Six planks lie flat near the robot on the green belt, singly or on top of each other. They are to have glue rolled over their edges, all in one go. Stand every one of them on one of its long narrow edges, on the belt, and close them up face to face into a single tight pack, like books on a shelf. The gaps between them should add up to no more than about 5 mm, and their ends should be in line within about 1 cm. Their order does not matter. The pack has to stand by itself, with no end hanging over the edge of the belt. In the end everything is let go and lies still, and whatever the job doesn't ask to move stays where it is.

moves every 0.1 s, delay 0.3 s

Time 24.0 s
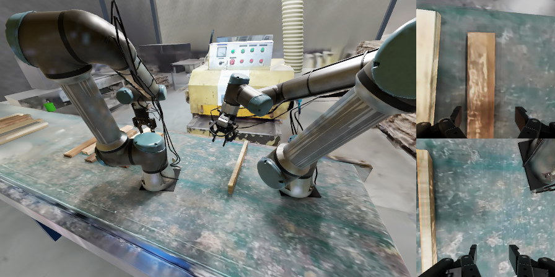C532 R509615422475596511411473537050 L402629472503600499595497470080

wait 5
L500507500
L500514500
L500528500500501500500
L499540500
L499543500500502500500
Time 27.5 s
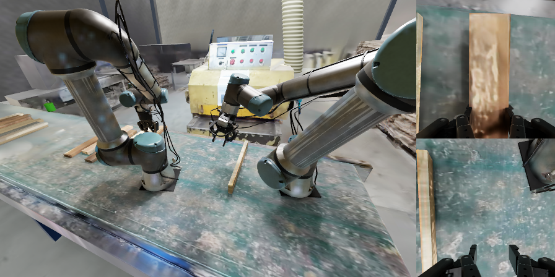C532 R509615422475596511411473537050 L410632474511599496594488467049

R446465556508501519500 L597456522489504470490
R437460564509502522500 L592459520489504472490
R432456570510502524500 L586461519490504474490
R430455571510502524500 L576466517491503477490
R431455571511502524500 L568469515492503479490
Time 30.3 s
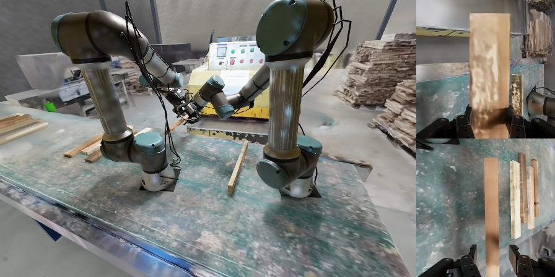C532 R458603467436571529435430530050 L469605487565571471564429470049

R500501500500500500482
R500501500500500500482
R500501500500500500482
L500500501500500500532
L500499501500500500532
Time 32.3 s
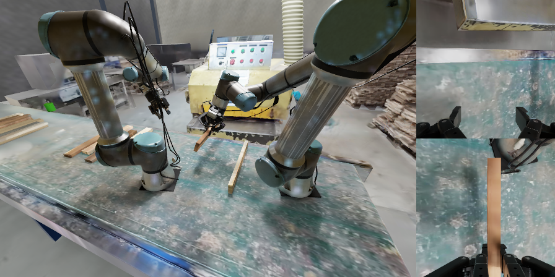C532 R500613437472595512412469537018 L424611491540590483583457464081

R547515423493498481490 L404534498509498523500
R536527439495498485490 L414531498508499520500
R527539453496499489490 L423528498507499518500
R517548470498499493490 L436523498506499515500
R510553482499499496490 L446520499505499513500
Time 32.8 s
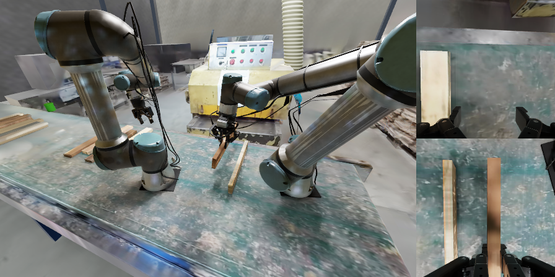C532 R516617414492600502407492537018 L396621491518598493590480462081

R505549490 L460515499504499510500
R502544495 L470511499503499507500
R501533498 L481508499502500505500
R500525499 L489505499
R500515500 L494503499
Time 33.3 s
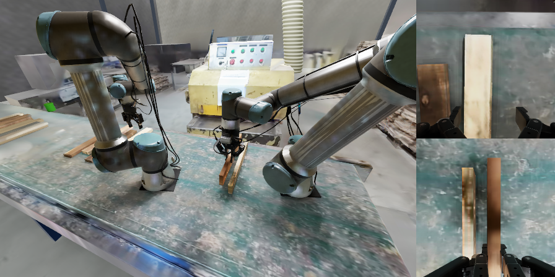C532 R521631405500600500407500536018 L378627491503600499593497462081

R500509500 L497502499
R500504500 L499502499
hold
hold
hold
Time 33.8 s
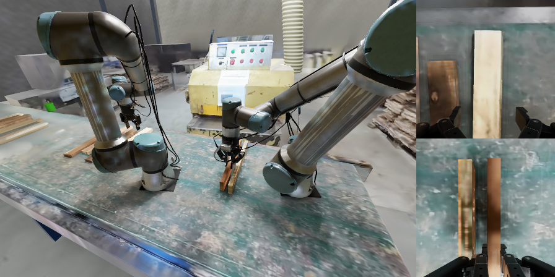C532 R522638405500600500407500536018 L374629491500600500593500462081

hold
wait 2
R499499500500500500514 L501506501
R499499500500500500506 L501514501
R499495500500500500506 L501527501
R499490500500501500506 L501539501
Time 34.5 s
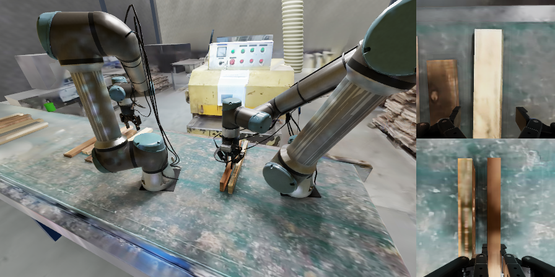C532 R522639405500600500407500535018 L374629491500600500593501462081

R500478500 L501542501
R500468500 L501542500
R500466500 L500534500
R500468500 L500526500
R500477500 L500517500
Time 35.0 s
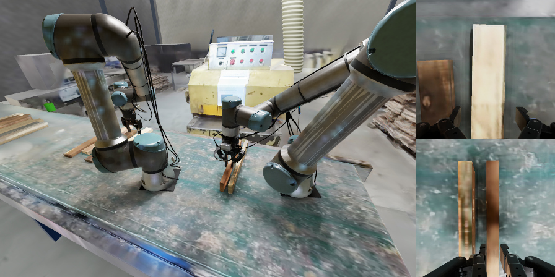C532 R521636405500600500407500536024 L374637491500600500593500462081

R501485500 L500510500
R501492500 L500505500
R501496500 L500502500
hold
hold
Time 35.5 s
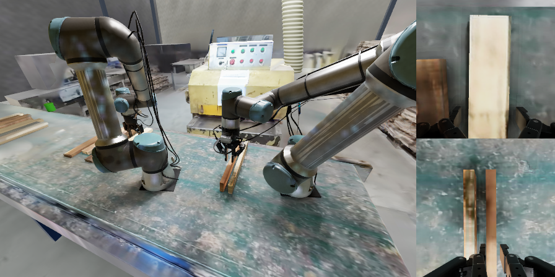C532 R521628405500600500407500536024 L374645491500600500593500462081

hold
hold
hold
R500500500500500500526 L500499500500500500460
R499500500500500500526 L500499500500500500460
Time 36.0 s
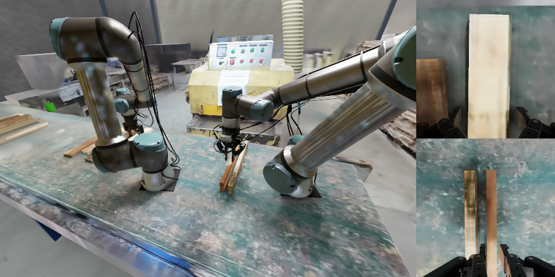C532 R522627405500600500407500536024 L374645491500600500593500462081

R499500500500500500526 L500499500500500500460
R499500500500500500525 L500498501
R500500500500500500510 L500492501500500500460
R500500500 L500486501500500500460
L507472501499500498460
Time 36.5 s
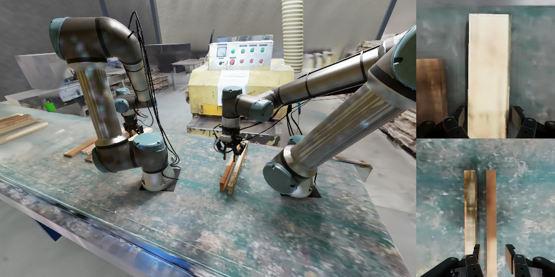C532 R522627405500600500407500536051 L374645491500600500593500462058

L515460500499500496460
R496498503500500502500 L538456499496500491460
R493496507501500503500 L559456499495501487490
R483488518503500507500 L580459498493501483490
R474482529504501511500 L594462497491501480490
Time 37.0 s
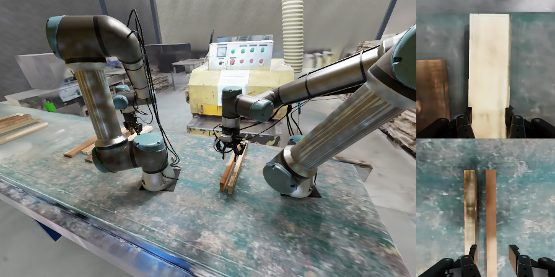C532 R521627405500600500407500536050 L376638491502600499593498462049

R461472543506501516500 L603463496490501478490
R451465554508501520500 L608464496490502477490
R443459564510502523500 L610464496490502476490
R438455570511502525500 L611464496490502476490
R436452573511502526500 L611464496489502476490
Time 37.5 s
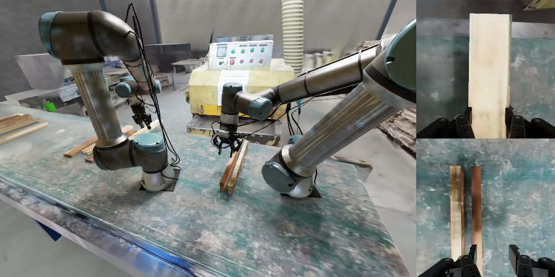C532 R515623411491600503407491536050 L399628490519598492590480462049

R434451575511502527500 L611464496489501476490
R434450575512502527500 L607466496490501477490
R434450576512502527500 L602467496490501477490
R436451574511502527500 L592470496491501480490
R438453571511503526500 L583473497492501482490
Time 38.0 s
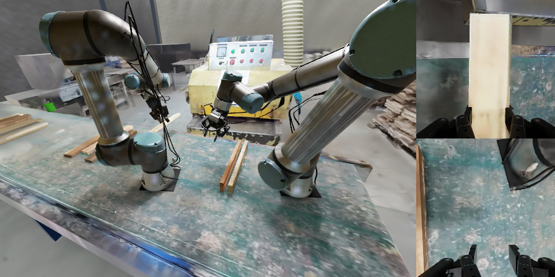C532 R495609433464592515415461535050 L435616489544587480580452465049

R440464565509502523500 L569478497493501485490
R442475560508502520500 L559482498494501487490
R445496549506501515500 L544487499496501490490
R448514541504501510500 L532490499497501493490
R455524530503501506500 L521494500498501495490
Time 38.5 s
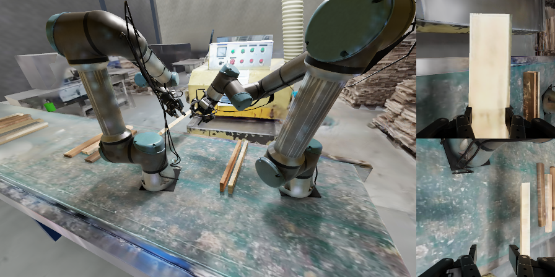C532 R476595454442577526430436531050 L461608488560575473569434469049

R461530522501500503500 L512497500
R471526516 L507499501
R479522511 L503500501
R486515507 L502500501
R492509504
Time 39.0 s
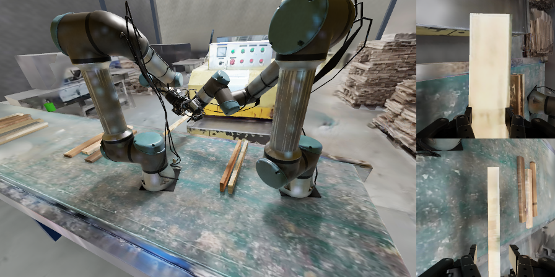C532 R462600465436571529435429529050 L468605487564571470564429470049

R496505502
R498503501
hold
hold
hold
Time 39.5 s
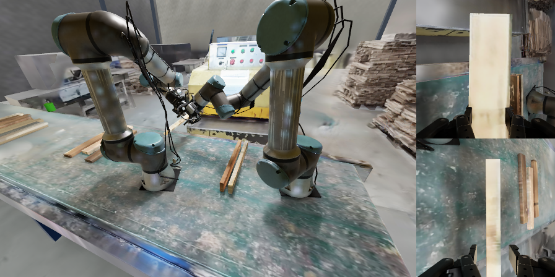C532 R459603466436571529436429529050 L469605488564570470564429470049

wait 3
R500499500500500500460
R500499500500500500460
R500499500500500500460
R500500500
R500500500500500500466
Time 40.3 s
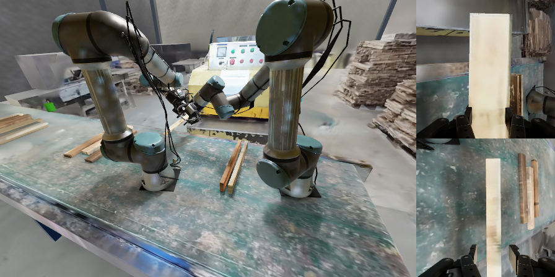C532 R458604467436571529436429529050 L469605488564570470564429470049

R500499500500500500482
R500499500500500500482
R500499500500500500482
L500500499500499500532
L500500499500499501532
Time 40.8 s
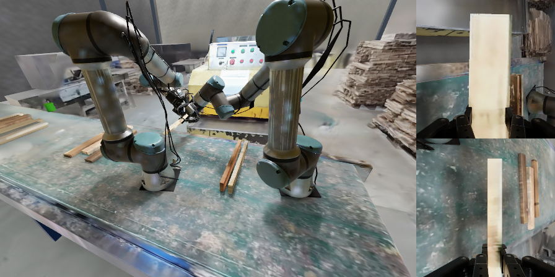C532 R458604466436571529435430530018 L469605488564570470564429470049

R504504498 L495496502500500501532
R508508496 L491491504500500500532
R523512490498500495490 L474484507501500502531
R537515484497500491490 L459477511502500503516
R556517473494499484490 L436486509503499507500
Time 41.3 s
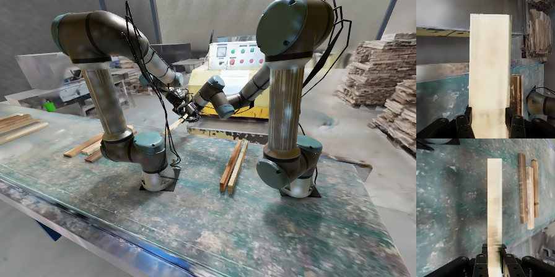C532 R458604466436571529435430530018 L468605488564571471564429470057

R570518464491498478490 L418497505505499511500
R579519452489498474490 L404510501506499515500
R584519442488498471490 L395520497507499518500
R582518431487498470490 L389526495508499520500
R580518423487498470490 L387529494508498521500
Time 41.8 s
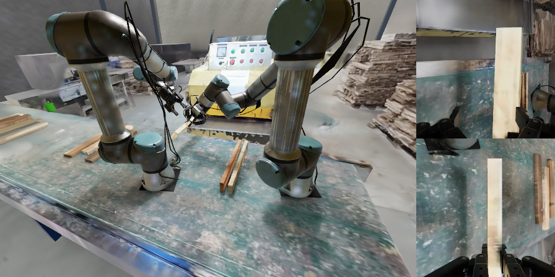C532 R473608459446581524426441532018 L452601490560576473569435469080

R573517417488497471490 L385530494509498521500
R567516413488497472490 L385531494509498521500
R559515413489497475490 L384532493509498521500
R552514415490498476490 L384533493508499521500
R544517422491498479490 L384533493508499521500
